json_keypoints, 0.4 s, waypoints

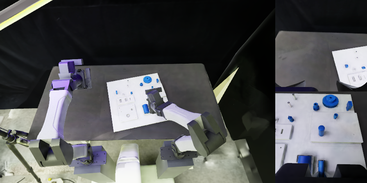R 263 -137 32, 63 10 -77, 16 -99 0, 11. L 337 248 234, 75 -1 -66, -1 -100 0, 73. Camera -196 -26 926, 56 -2 -83, -6 -100 -2
{"right": {"points": [186.7, -149.6, 123.9, 260.3, -122.0, 31.9, 265.3, -152.9, 31.9]}, "left": {"points": [247.5, 249.1, 313.0, 337.0, 201.5, 233.7, 337.9, 294.5, 233.4]}}

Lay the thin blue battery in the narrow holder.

{"right": {"points": [186.8, -149.6, 124.0, 259.2, -114.7, 31.9, 266.4, -159.9, 31.9]}, "left": {"points": [247.5, 249.1, 312.8, 337.0, 201.5, 233.4, 337.8, 294.5, 233.1]}}
